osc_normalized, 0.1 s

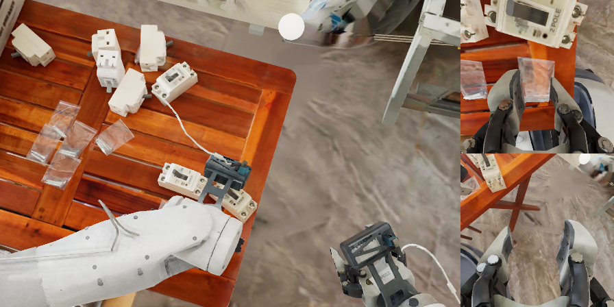R 411 -114 118, 60 60 -53, 71 -71 0, 53. L 388 90 29, 25 -2 -97, -10 -100 0, 29. Camera 157 -1 1104, 33 10 -94, 29 -96 0

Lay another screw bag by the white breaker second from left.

[0.000, 0.000, 0.000, 0.000, 0.000, 0.000, 0.14, 0.002, -0.001, -0.017, 0.000, 0.000, 0.000, 0.70]
